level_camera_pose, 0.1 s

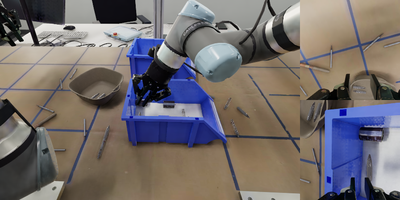R -34 386 422, -46 89 0, 89 46 2, 18. L -508 254 626, 23 97 -2, 31 -6 95, 34. Camera 508, -1 67 74, 100 2 0
R492596356454589500589546502018 L373563406523597498531494595034

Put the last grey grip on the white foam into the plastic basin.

R492603355452588500588548501018 L373563406523597498531494595033
